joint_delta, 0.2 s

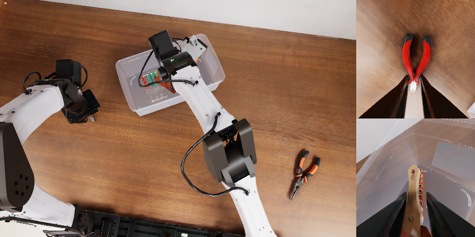R joints 35 153 136 -47 29 61, 544 28 48, 58 -18 -79, -49 -85 -17, 38. L joints 11 107 62 -37 -4 -31, 334 329 16, 9 9 -99, 68 -73 0, 24. Camera 148 -3 750, 27 4 -96, 15 -99 0

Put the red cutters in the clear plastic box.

R500500505499500499501 L501499498502501501476
